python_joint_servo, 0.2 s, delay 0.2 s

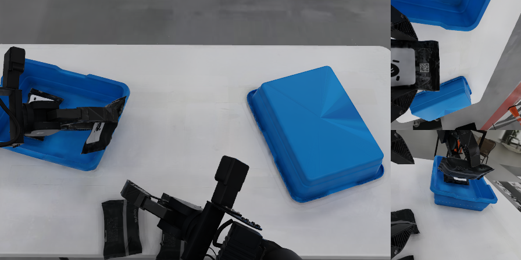R joints 2 -24 36 -128 -91 23 -43, 351 91 160, 52 68 -53, 3 -63 -78, 90. L joints -33 50 -25 -85 105 66 4, 498 180 168, 35 -74 -57, -17 -65 74, 74. Camera 129 -21 845, 46 2 -89, 5 -100 0
right.servo_j([0.031, -0.426, 0.632, -2.228, -1.594, 0.404, -0.758])
right.gripper.move(0.090)
left.servo_j([-0.573, 0.870, -0.435, -1.482, 1.833, 1.151, 0.064])
left.gripper.move(0.074)

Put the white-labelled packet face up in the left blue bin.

right.servo_j([-0.057, -0.331, 0.796, -2.212, -1.450, 0.486, -1.060])
left.servo_j([-0.701, 0.856, -0.516, -1.482, 1.687, 1.198, 0.209])
left.gripper.move(0.034)
